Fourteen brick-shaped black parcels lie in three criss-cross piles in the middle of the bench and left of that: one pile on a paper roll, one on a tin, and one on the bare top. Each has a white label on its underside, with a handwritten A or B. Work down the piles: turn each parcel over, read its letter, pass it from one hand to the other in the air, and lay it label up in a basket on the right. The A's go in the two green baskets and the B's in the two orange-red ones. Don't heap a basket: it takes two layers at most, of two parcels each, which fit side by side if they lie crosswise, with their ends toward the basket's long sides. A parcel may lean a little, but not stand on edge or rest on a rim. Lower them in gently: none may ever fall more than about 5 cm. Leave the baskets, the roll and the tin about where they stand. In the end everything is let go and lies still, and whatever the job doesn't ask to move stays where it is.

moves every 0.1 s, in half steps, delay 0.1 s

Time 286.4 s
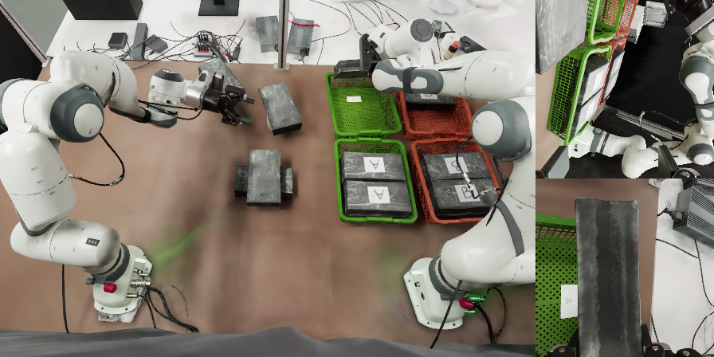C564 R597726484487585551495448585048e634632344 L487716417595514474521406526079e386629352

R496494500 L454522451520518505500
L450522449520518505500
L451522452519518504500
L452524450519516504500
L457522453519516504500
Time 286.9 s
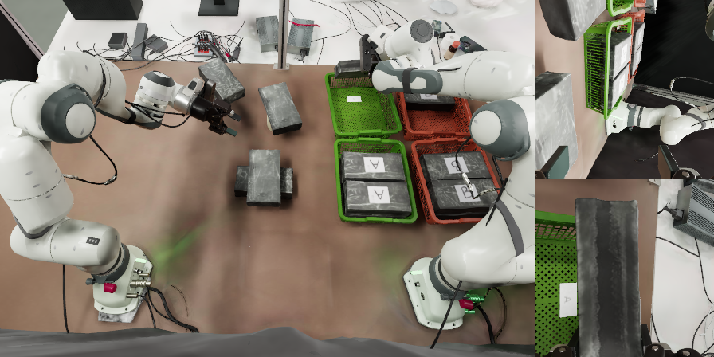C564 R597726484488585551495448585048e633633345 L475722405589524462528404505079e384625349

L464518462516512504500
L471512470512510502500
L485508482506506501500
L488508484504506500500
L486506483506506501500
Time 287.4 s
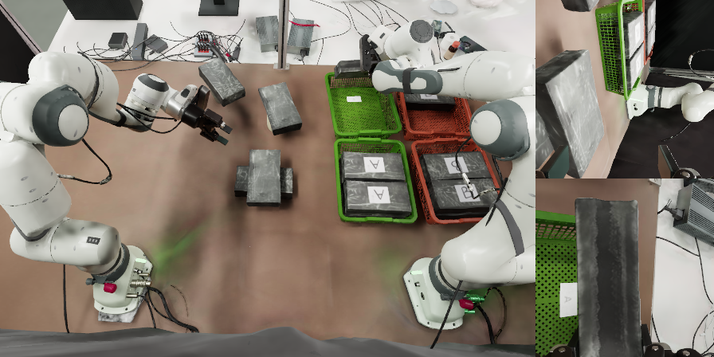C564 R597726484488585551495448585048e633633345 L467726398585530457530405492079e383623345

L485508482506506501500
L485504485506504501500
L489506487506504501500
L491506488506504501500
L492506486504504500500
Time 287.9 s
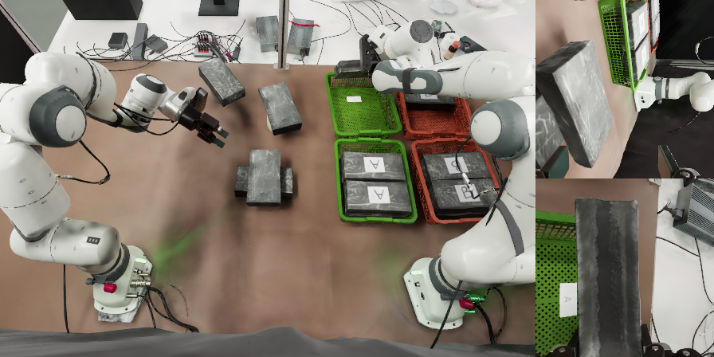C564 R597726484488585552495448585048e633633345 L464728395583533455530406486079e382622344

L491504488504504500500
L493504492
L496500495
L500500496
L500500496
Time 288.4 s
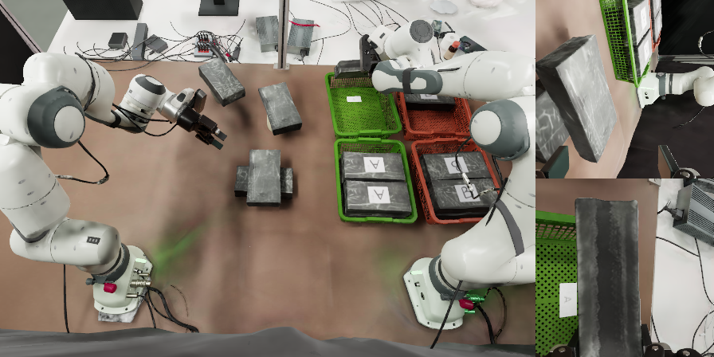C564 R597726484488585552495448585048e633633345 L462728394582534454530406483079e382621343

L500500496
L500500496
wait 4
R500512500502500501490 L507512504498500499500
R500526500506500501490 L511524509496500495500
R500548500511500501490 L522544517494500490500
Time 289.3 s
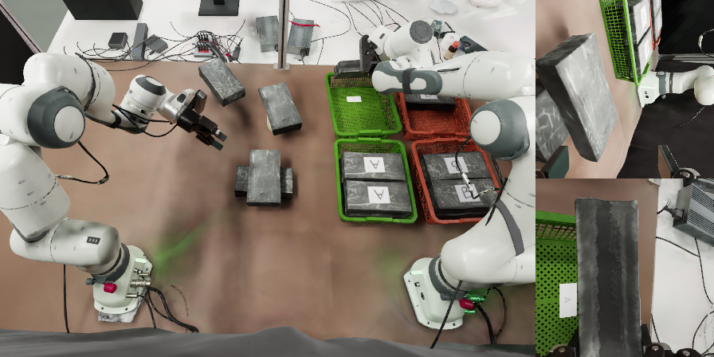C564 R597727484487584552495447585048e633633345 L463730393582534454530406484079e382623345

R499562497513500501490 L528554523492502486500
R499564497515500502490 L530556524493502484500
R501562498516500500490 L531552527493502484500
R502560497516500500490 L529550526492500486500
R501560498513500501490 L529550526492500486500
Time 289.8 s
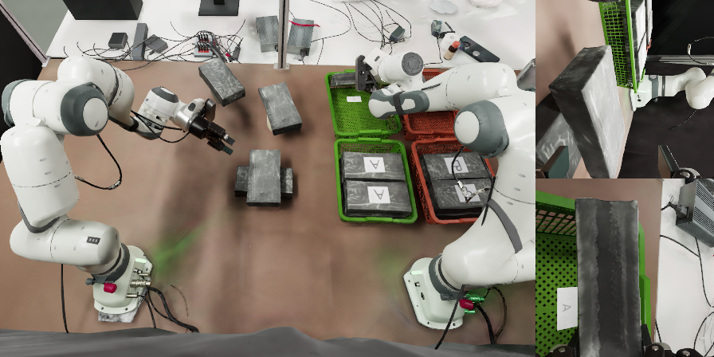C564 R597743484487577562495437577048e629639350 L469744398585522451519402489079e384637360

R501560498513500501490 L530552524492500486500
R504558500512500500490 L528552523493502484500
R503546499509500500490 L539544513493502487500
R500536500 L549536502494500490500
R503516502500502500517 L553518486
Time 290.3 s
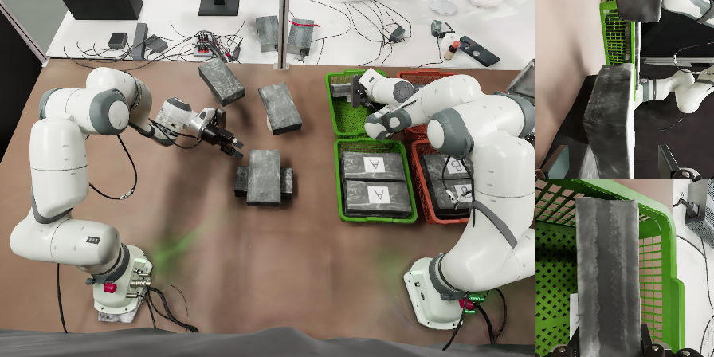C564 R596757483486571569495430571048e621649355 L478757401586509449508400496079e386655372

R499512497498502499517 L552510481
R499522497498500499535 L546502480
R499524502500500500528 L539502480
R506518506500500500519 L527502485
R505518503500502500515 L512500495498498499460
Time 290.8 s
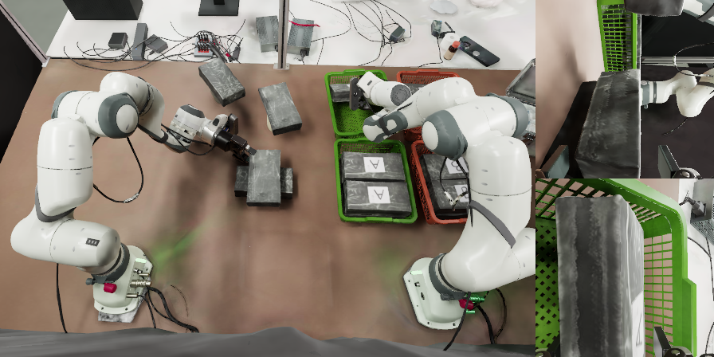C564 R596761484486571569495430571077e620652357 L489759396586508449507400496079e391658372

R503520499500502500507 L503498504498498499460
R501524498500500500506 L500498504500500500460
R503514499 L502498501500500500460
R506508501 L502498501500500500460
R503510502 L500498500498500499460
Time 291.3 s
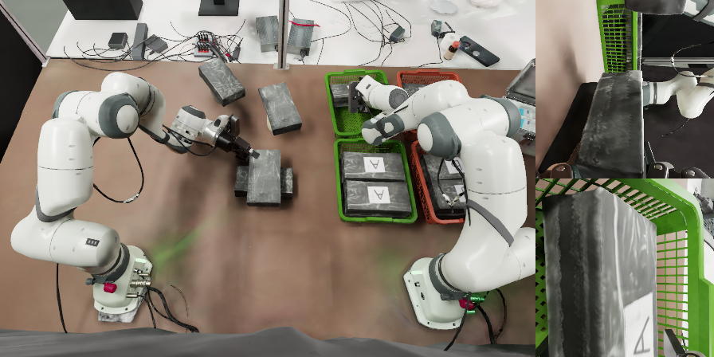C564 R596765484486571569495430571088e619655358 L490759396586508449507400496050e391658372

R500516500 L500498500498500499460
R502516501 L500498500501500498460
R502512501 L501500503
R503506502
R503502502
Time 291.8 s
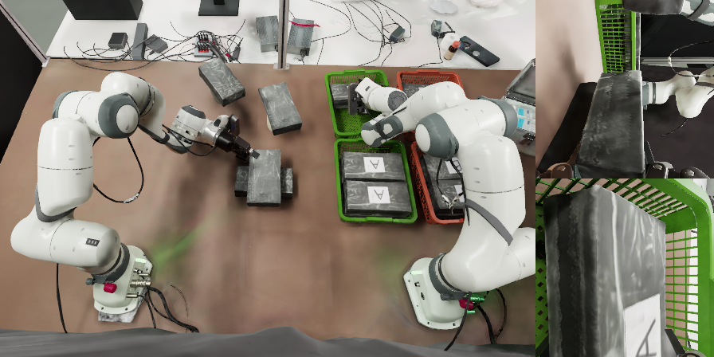C564 R596768484486571569495430571088e619657359 L490759396586507449506400496049e391658372

hold
hold
hold
hold
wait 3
R502498485
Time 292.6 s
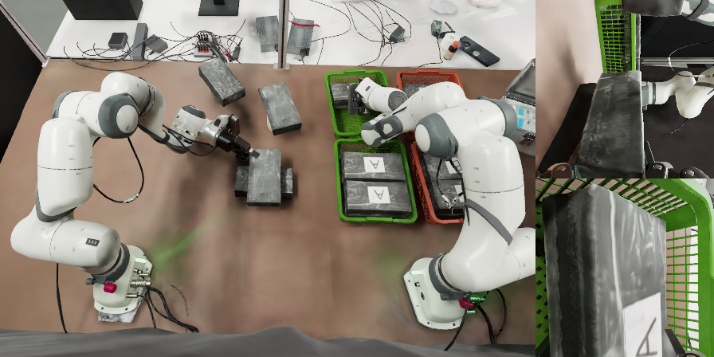C564 R597769484486571569495430571088e619656359 L490759396586507449506400496049e391658372

R502496471
R501474462
R501450462
R502432476 L497488501
R504432484 L495474502
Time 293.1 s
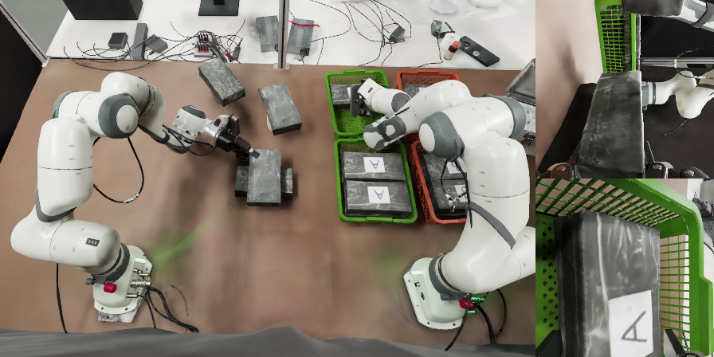C564 R597762477486570570495429571088e618649355 L490759396586507449506400496049e391657372

R501432494 L499448502494500503490
R500432491 L506428501488500505490
R500432488 L525428500481500510490
R501432489 L538440501472498514490
R493434484494498499500 L548452500469498515490
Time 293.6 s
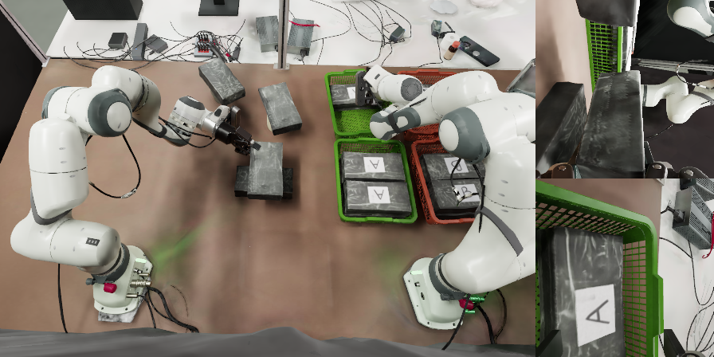C564 R597743476486570570495429571088e622636346 L492747397585508449513401506049e391650369

R487438479490496497500 L550454501469498515490
R480440470485494494500 L546452503468498516490
R474446465482492492500 L542450503468498516490
R471448461481492494500 L543454501468498516490
R474448460481492494500 L543454501466498515490
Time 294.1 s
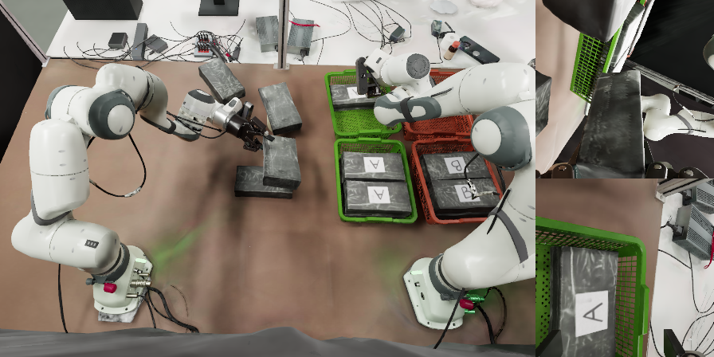C564 R592727469486578561488438577088e629625336 L504736398585507448528410534049e395648366

R480450459482492492500 L543456501468498516490
R478448458483492493500 L540456502468498516490
R479446456485492494500 L539456504468498516490
R483448456482492495500 L540458502468498516490
R483450456483492493500 L538460501468500516490
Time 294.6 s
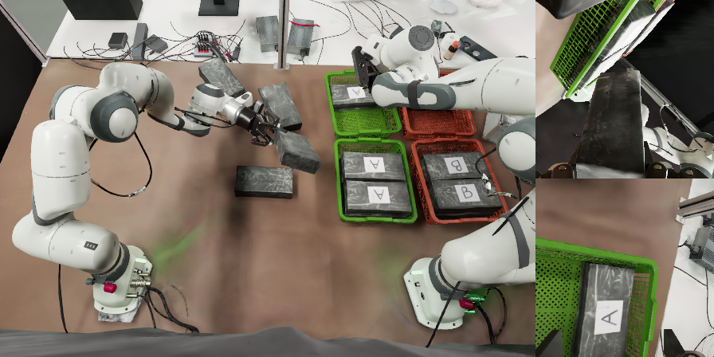C564 R586713459487587548479451584088e632618325 L514727399585506447541430559049e398647364

R483446456485492494500 L538458501468500516490
R484448454485494494500 L536458502466498515490
R487448454485494494500 L536460502466498515490
R486448455485494494500 L537462500468498516490
R485450453487494495500 L538462501468500516490
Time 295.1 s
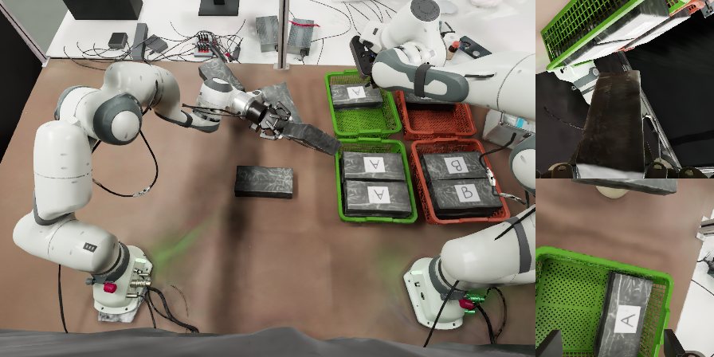C564 R581700447489593535471463588088e631614316 L523718399585504447550458576049e401647363

R485450453487494495500 L536462502468498516490
R486448451487494495500 L534462501466498515490
R486446451485494494500 L534462501468498516490
R487446454487496495500 L535462499469500515490
R487448454487496495500 L530468500468500516490
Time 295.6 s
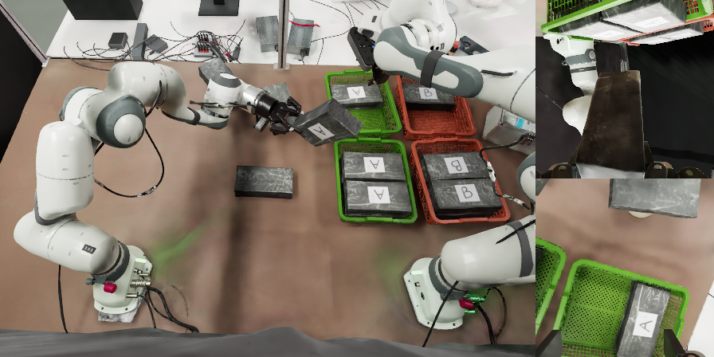C564 R577686435492597523464475590088e630612309 L532710400585503447553490584049e404647362

R488450452488494493500 L525474500466500515490
R488448452488494493500 L518480501468498516490
R487446454487496495500 L514480499468500516490
R487448454487496495500 L509484496452500528490
R487448454487496495500 L504488497437500536490
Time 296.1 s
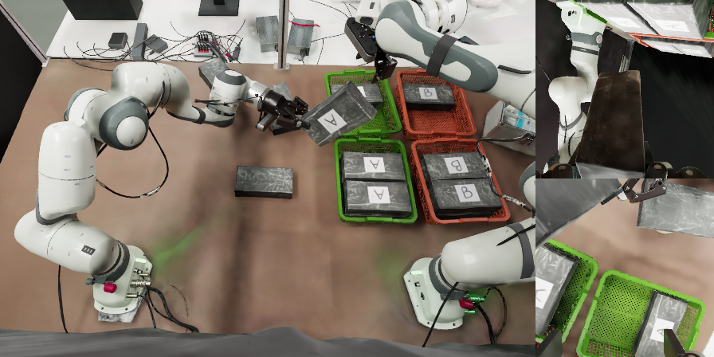C564 R573673423495599512458487590088e629612307 L537706400585502447550527582049e406647361

R487452458490496494500 L499492497430500539490
R489460466491496495500 L500492496435500539490
R491470475493498496500 L500490496445500533490
R498484487 L500488496471500516490
R499484490497500498500 L500492496477500512490
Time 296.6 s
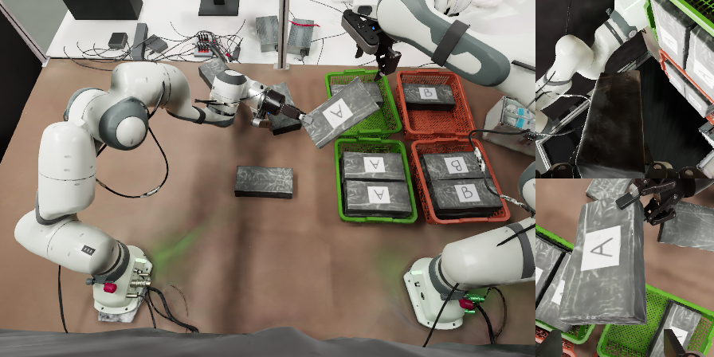C564 R569662413498600504454495589088e628612307 L537706400585501447532579553049e406647361

R498486487495500497500 L500494496471500516490
R497482485 L500492496471500516490
R499484490497500496500 L502490497477500512490
R499488493 L502490497481500510490
R498490492497500498500 L500490496481500510490
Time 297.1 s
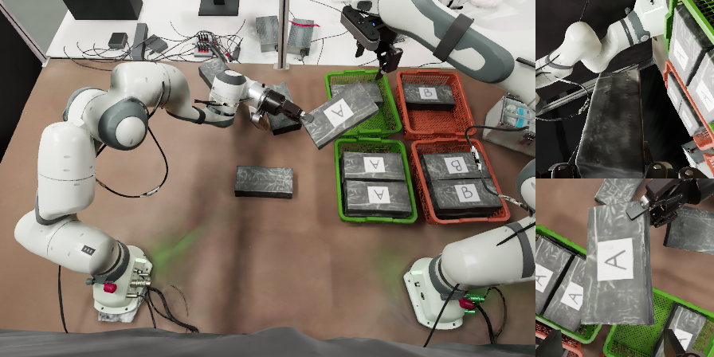C564 R568659410499600501453499588088e628612308 L537706400585501447520592533049e406647361

R499490493 L500492496481500510490
R500490491497500498500 L500492496481500510490
R499492493 L502492497488500505490
R499496497 L502490497472500514490
R503500504 L502492497450500527490
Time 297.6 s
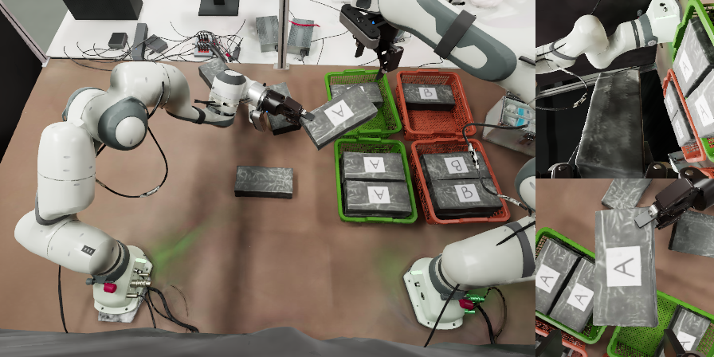C564 R567657408500600499452501588088e628613309 L537706400585501447510598517049e406646361

R505500503 L500492496469500519490
R504498500 L500490496494502503490
R504498500 L500492496
L501494494
L500494496
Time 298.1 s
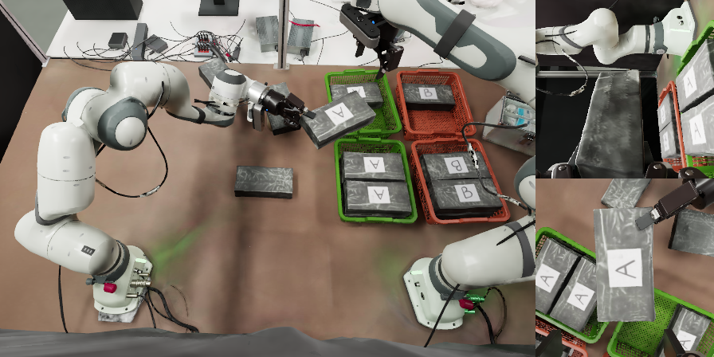C564 R568657408500600499452501588088e627613309 L537706400585501447499600500049e406646360

L500492496
L501494498
hold
hold
hold
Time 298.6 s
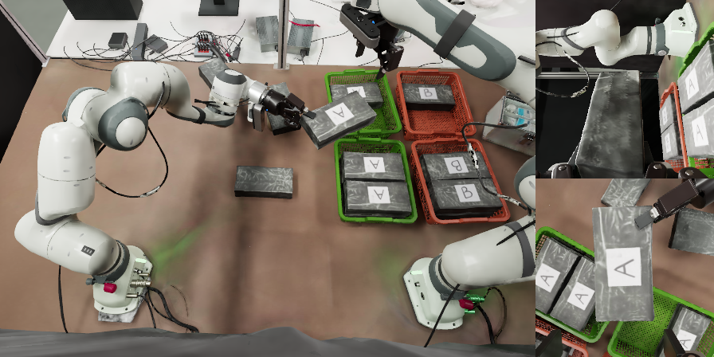C564 R568657408501600499452501588088e627613309 L537705400585500447500600500049e406646360

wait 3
L501498507492498498490
L502496513487496495490
L502494524478494490490
L503490531471494486490
R501508507503498506500 L504488534468492484490
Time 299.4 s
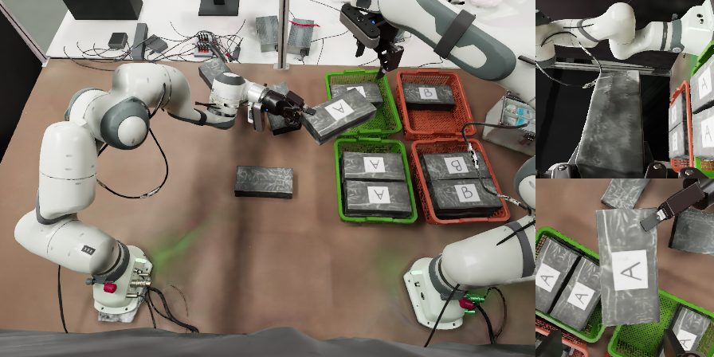C564 R568657408501600499452501588088e628612308 L537704403586490450504599488048e406649362

R501516514509498512500 L505488532469492485490
R502532524517496523500 L506486531469492485490
R503542527520494530500 L506486533469494485490
R503546531521494532500 L504490534469492485490
R503544531520494530500 L504490534469492485490
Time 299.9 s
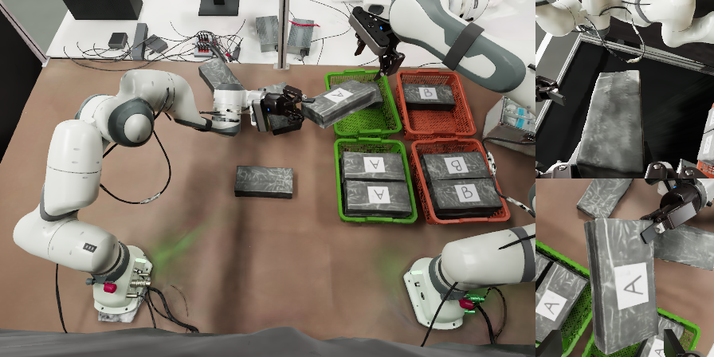C564 R568662414483598511451482585088e630610299 L538701412586466463519590460048e404658368

R500542532520494530500 L505486532469492485490
R503542531522494531500 L505486532469494485490
R505542532522494531500 L504488534469494485490
R501540531522494531500 L504488534471492486490
R492544530517496528500 L504488534471492486490
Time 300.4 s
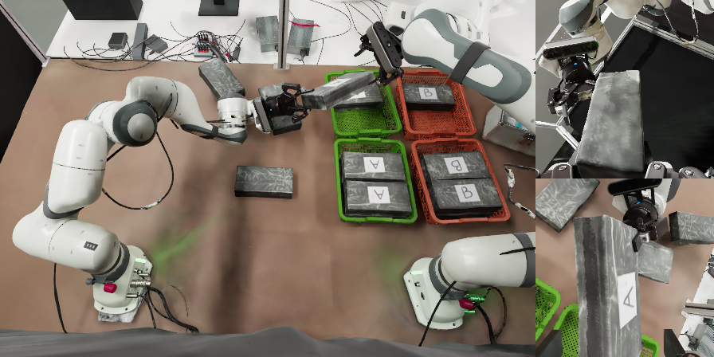C564 R569673423457586527455454577088e633609291 L539698420583447481532572439048e404666371

R488548530515496522500 L502488533469492485490
R489532519509496512500 L503494520482496492490
R484526516504500505500 L501498507
R482520511 Le487508507
R478528515 Le486510508
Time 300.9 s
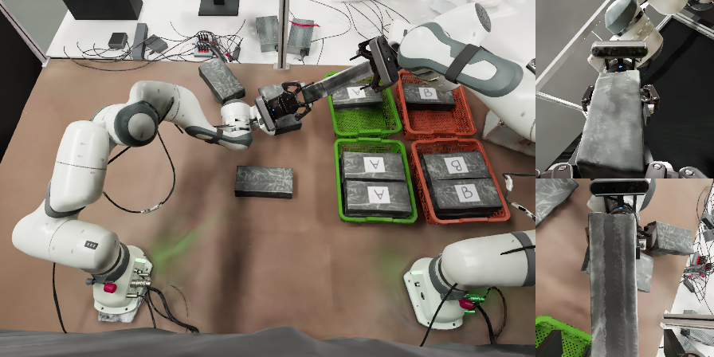C564 R566682428446578532460442571088e633609294 L539696425579439494540559430048e403670373

R489520512
R492512509
R492510507 L502498497
R489516508
R490514510
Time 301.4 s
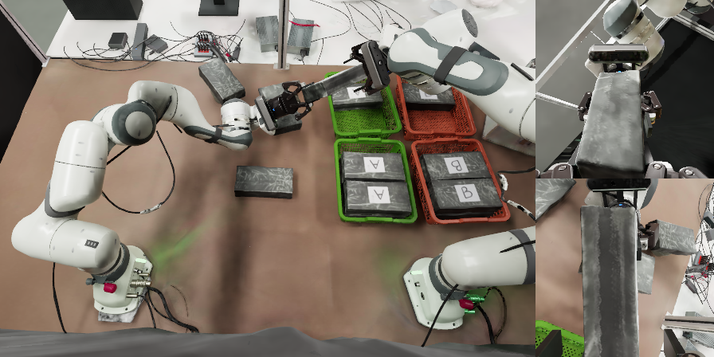C564 R563686430446578532460443571088e632610298 L540696425579439494540559430048e402671373

R491510509
R492510507
R492514507 Le490510506
R494508506 Le489510508
R497504505501500503460
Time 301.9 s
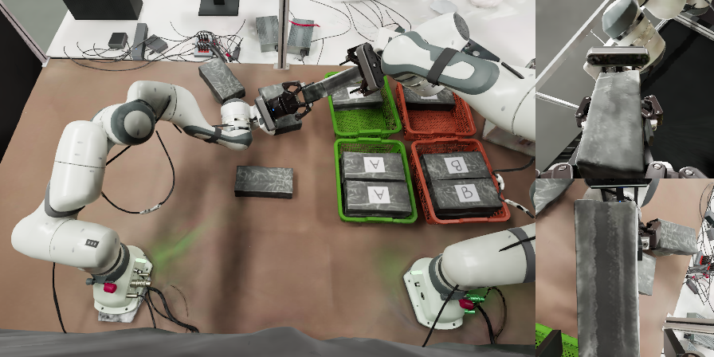C564 R561689432446578532460443571088e631610301 L539696425579439494540559430048e401671374

R499500502501500503460
R500502500502500501460 L504498497
R502502501500500500460
R502502501500500500460 L498500503
R500500500500500500460
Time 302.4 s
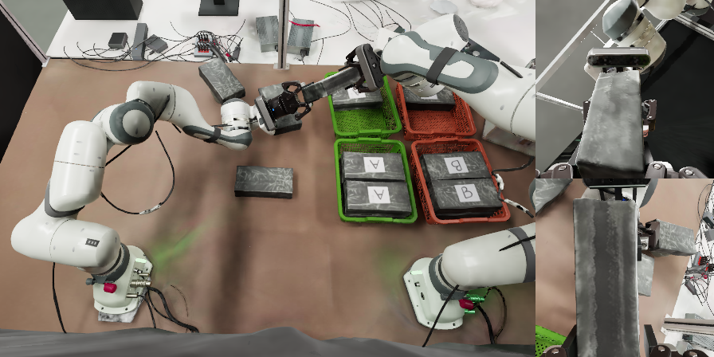C564 R560689432446577533460442571052e631610301 L539696425579439494540559430048e400672374

R500500500500500500460
R500500500500500500460
R500500500500500500460 L501502498500500500531
L501502498500500500531
L489510499500500500531
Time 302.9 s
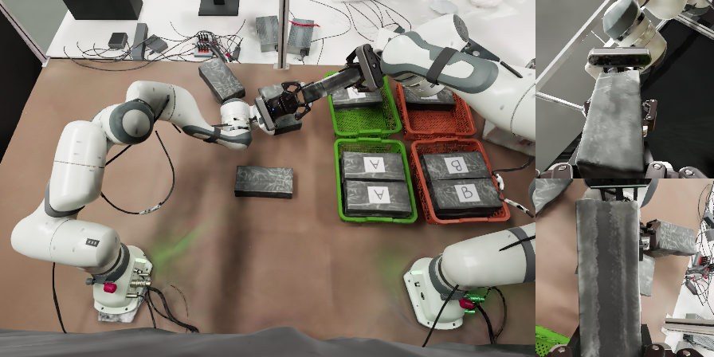C564 R561690432446577533460442571049e631610301 L539696425579439494540559430052e400672374

L477518503500498500524
L455532507500498500515
L444538505500498500506
R511502509 L437538510503496506500
R522504517 L438530513503492511500e448478507
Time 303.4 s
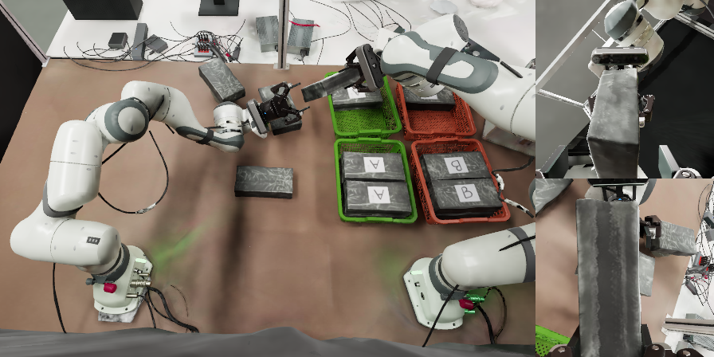C564 R561690432446577533460442571049e631611302 L531703426580440495540559430080e395671375

R538510530498504499490 L437516518504486518500e441450499
R546512537497506498490 L437512518506482522500
R552518538495514493490 L436510519505482524500
R550522537494520490490 L437510522505480524500
R545526534493522487490 L437514522505480524500
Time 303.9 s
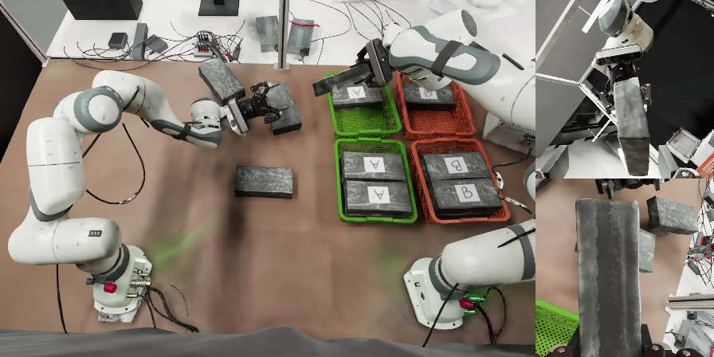C564 R572693440451580535464445576049e632611307 L514707432589455503538569439079e382659374

R545530534492520489490 L435512521503480523500
R548534534492520489490 L436510524504480521500
R547536531494520490490 L436512524505480524500
R543540526494520490490 L436512524505482524500
R543544526494520490490 L433510525505480524500
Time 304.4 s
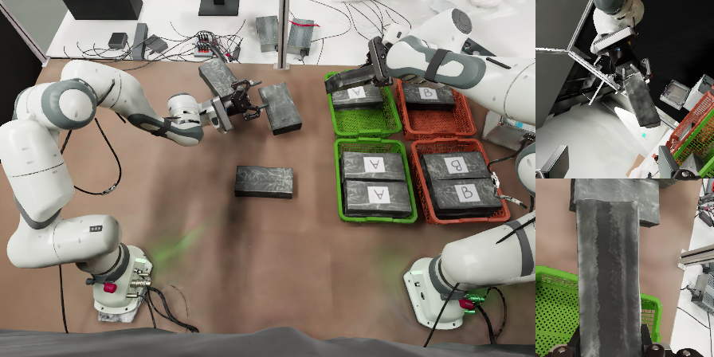C564 R584702448465586538475453584049e632613313 L498711437595474518531580448079e374643366

R542546523494520490490 L434510523506480522500
R537550521494520490490 L436514524506480522500
R532552513494520490490 L436510524504482521500
R531554510494520490490 L435510526503480523500
R528558504494520490490 L434510523505480524500
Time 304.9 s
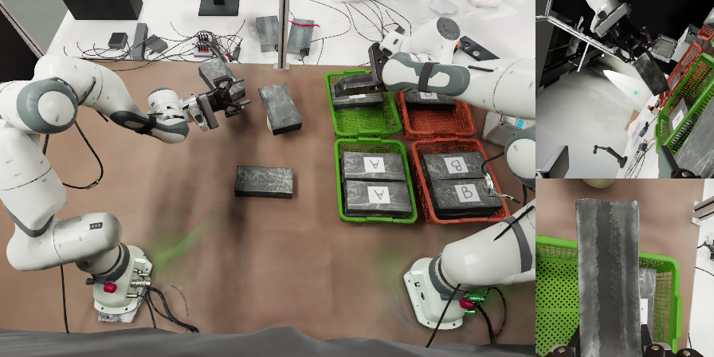C564 R594715453479590537487460591049e632616320 L481714444594493533522588457079e372631355

R527560501494520490490 L436510524506480522500
R516534500497510494490 L435510526506480522500
R504508500 L432512526506480522500
R500492500 L435508526506480522500
R501496498 L436508524506480522500
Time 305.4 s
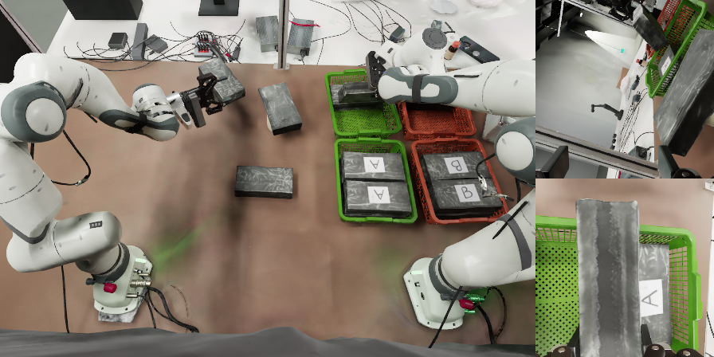C564 R598724453488592536494463593049e631618325 L464717450587510548509593465079e372623346

L435510526506480522500
L435510526506480522500
L435508526506480522500
L435510526505480524500
L462504515502488513500
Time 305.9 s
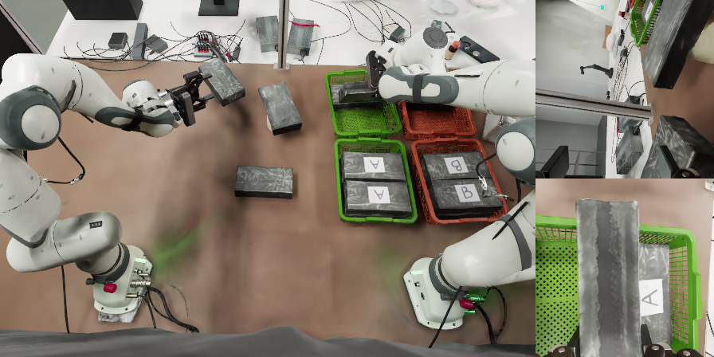C564 R598724453488593536494463593049e631618324 L447721456574524563494595470079e374619340

L469502515501490510500
L463506516505490512500
L454504520504486514500
L478500511503492506500
L483500509502494505500
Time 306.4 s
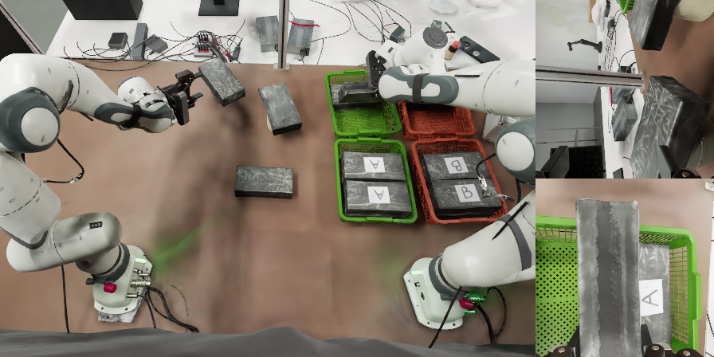C564 R598724453488593536494463593049e631618324 L438722459564531570486595472079e374618338

L480500512503494506500
L474500513502492508500
L483498509502494505500
L486498508503494504500
L485500510503494504500
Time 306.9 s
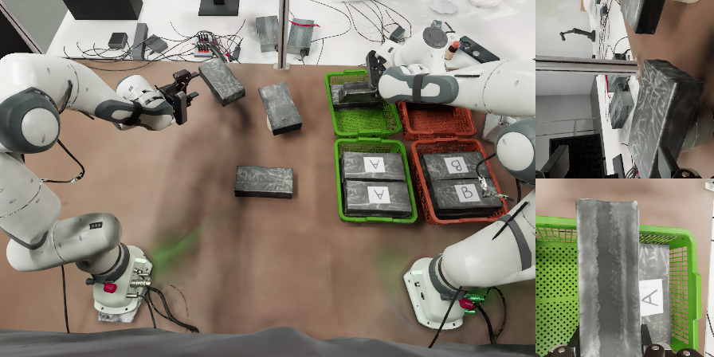C564 R598724453488593536494463593049e631618324 L433723460559533573482594472079e374617337

L483502509502494505500
L486502508500496504500
L491498509
L495498504
hold
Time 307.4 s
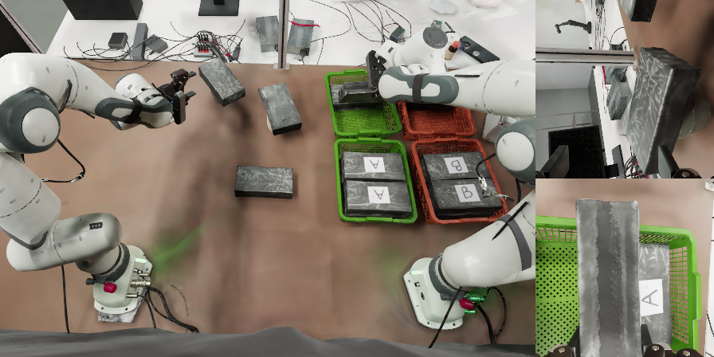C564 R598724453488593536494463593049e631618324 L431723462556535575479594472079e374617337

hold
L498498503
L498496503
L500496504
L501498503
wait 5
R501514498503500499490 L507512499504500497500
R501526498507500499490 L513524498506500497500
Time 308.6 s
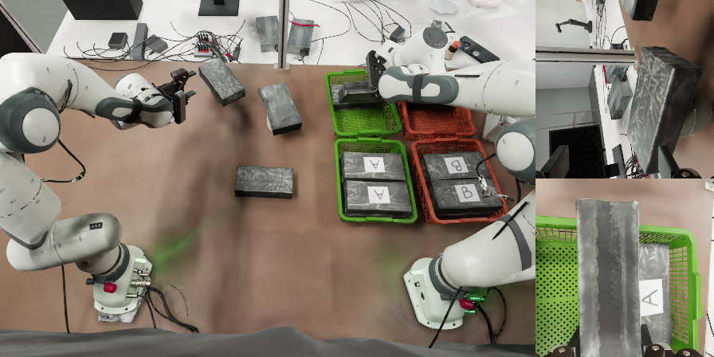C564 R598724453488593536494463593048e631618325 L431723462556534575480594473079e374618338

R501550498512502500490 L524546498511500492500
R500562496513502501490 L528554500513500489500
R500566496516500500490 L532558500515502490500
R499562497516500500490 L529558498515502490500
R500560496515500502490 L531554499513500489500
